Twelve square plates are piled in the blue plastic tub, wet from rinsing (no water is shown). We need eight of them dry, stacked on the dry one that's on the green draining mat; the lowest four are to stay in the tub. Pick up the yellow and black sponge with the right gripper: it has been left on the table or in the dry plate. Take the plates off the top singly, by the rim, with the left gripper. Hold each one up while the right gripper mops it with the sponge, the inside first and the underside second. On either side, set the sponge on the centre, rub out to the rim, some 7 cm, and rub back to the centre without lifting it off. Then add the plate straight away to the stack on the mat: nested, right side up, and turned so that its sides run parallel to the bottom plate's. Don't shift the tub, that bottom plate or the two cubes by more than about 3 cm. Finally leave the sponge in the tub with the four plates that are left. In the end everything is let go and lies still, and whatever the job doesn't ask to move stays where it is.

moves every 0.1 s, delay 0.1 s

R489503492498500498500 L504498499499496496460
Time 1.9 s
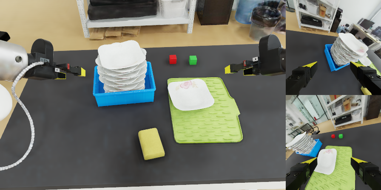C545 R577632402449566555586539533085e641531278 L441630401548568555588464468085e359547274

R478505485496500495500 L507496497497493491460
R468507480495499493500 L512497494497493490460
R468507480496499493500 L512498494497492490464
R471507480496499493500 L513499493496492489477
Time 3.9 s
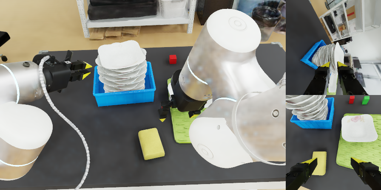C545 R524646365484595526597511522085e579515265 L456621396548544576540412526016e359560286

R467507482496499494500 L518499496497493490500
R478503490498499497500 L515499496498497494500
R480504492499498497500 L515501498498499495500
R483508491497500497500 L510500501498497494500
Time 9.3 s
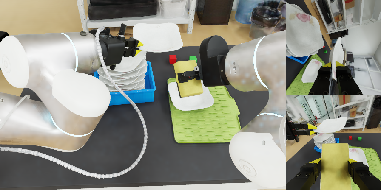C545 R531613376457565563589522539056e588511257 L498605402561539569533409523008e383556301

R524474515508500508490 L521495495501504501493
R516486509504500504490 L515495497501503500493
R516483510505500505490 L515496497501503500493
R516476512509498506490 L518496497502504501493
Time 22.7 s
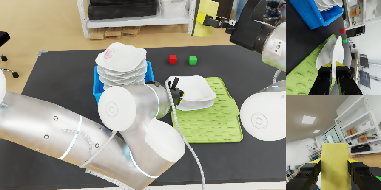C545 R544585406434505575570541558056e629536291 L532651393551558564538418543007e426572317

L497511500498500497514
L498506501499499498506
L501508497497500501500
L499515496493500504500
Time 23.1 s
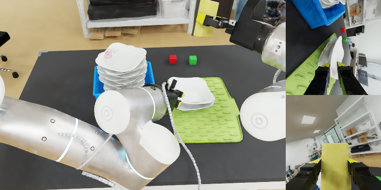C545 R544585406434505575570541558056e629536291 L531654393552557563536418544015e423576319

L500508496496500503506
L501496499501500501506
L496497493
L491498487
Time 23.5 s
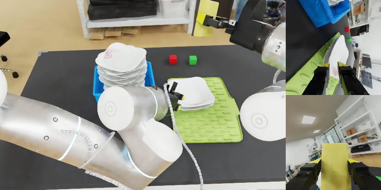C545 R544585406434505575570541558056e629536291 L531657392551561561539421547018e425572317

L492487489
L495475494
L498463499502492499500
L498460500504485499500
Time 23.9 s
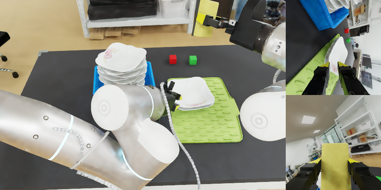C545 R544585406434505575570541558056e629536291 L526649390546561564535421550019e425566315

L498466496505485500500
L493471496505484500500
L484479499504483500500
L480482500504483500500
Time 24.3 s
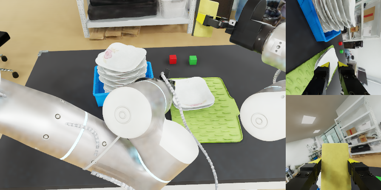C545 R544585406434505575570541558056e629536291 L520637390528556578521417552019e433560311

L476485501504483499500
L475486502504483499500
L473489503504482500500
L473488504504482500500
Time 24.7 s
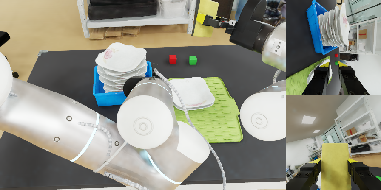C545 R544585406434505575570541558056e629536291 L509631391509551585507414551019e438559310

L474490504504483500500
L473489505504482499500
L474492507504483499500
L480494508503486500500
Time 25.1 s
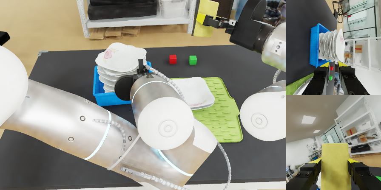C545 R544585406434505575570541558056e629536291 L496626393486546588494411545019e443560309

L483498507502489500500
L492499504502494499500
L495503506
L494505508
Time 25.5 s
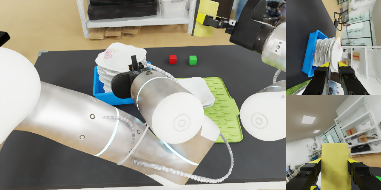C545 R544585406434505575570541558056e629536291 L491624395475543587488410541019e446562309

L493505509500499500500
L494504507
L495504506499499500500
L496504505
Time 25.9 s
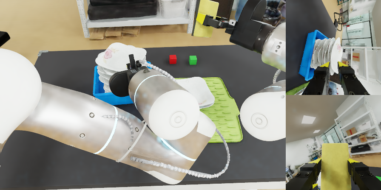C545 R544585406434505575570541558056e629536291 L489625398474543587487410541019e446563310

L496504505
L496504505500499500500
L496504505
L498503503
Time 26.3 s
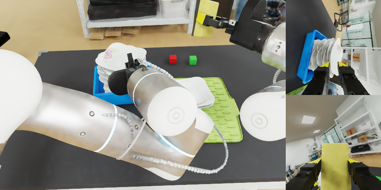C545 R544585406434505575570541558056e629536291 L487626400473543586487410541019e445564310

L499503501
L500502500
L500502500
hold
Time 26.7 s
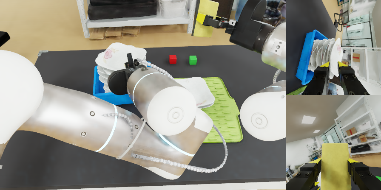C545 R544585406434505575570541558056e629536291 L487626401473543586487410541019e446564311

hold
L497503507500500501500
L495505513501500502500
L493506514
L494507512
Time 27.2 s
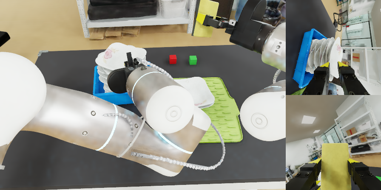C545 R544585406434505575570541558056e629536291 L486628404473542587488409540019e446566311

L497504507500499500481
L499502502500499500481
L501499500500500500492
L501497499500500500492
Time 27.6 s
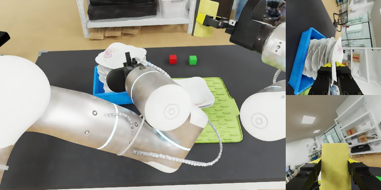C545 R544585406434505575570541558056e629536291 L485629406472542586488409540008e446567312

L500485500500501500492
L501473500500503500492
L507466499502510500492
L512467498503516501492
